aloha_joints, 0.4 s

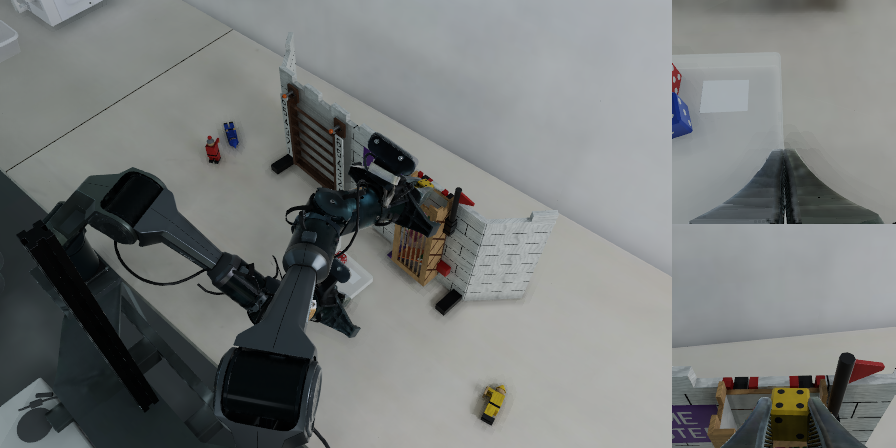R joints 35 87 -65 -65 35 80, 417 -163 289, 90 -5 -44, -5 -100 0, 20. L joints -70 133 -89 57 46 -106, 304 -106 23, 69 -3 -73, -4 -100 0, 2. Camera -108 -512 1010, 43 43 -79, 70 -71 -1
[-1.221, 2.324, -1.548, 1.002, 0.807, -1.854, 0.02, 0.608, 1.520, -1.128, -1.143, 0.616, 1.400, 0.20]

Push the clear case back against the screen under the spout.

[-1.168, 2.358, -1.625, 0.971, 0.798, -1.764, 0.00, 0.608, 1.520, -1.128, -1.143, 0.616, 1.400, 0.00]
